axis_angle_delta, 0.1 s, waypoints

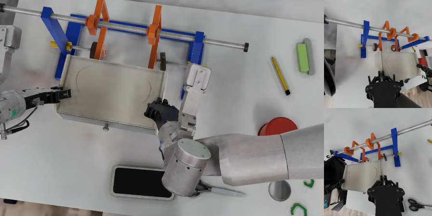R 374 46 203, 63 24 -74, -5 -94 -35, 7. L 372 284 204, 48 -32 -82, -3 -94 34, 7. Camera 129 14 1100, 25 3 -97, 13 -99 0

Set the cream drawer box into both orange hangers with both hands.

right position: 2.7 0.0 0.3; rotation: 0.88 0.23 -0.41 1.1; gripper: 0.0
left position: 2.7 -0.4 0.2; rotation: -0.66 -0.23 -0.71 1.1; gripper: 0.0
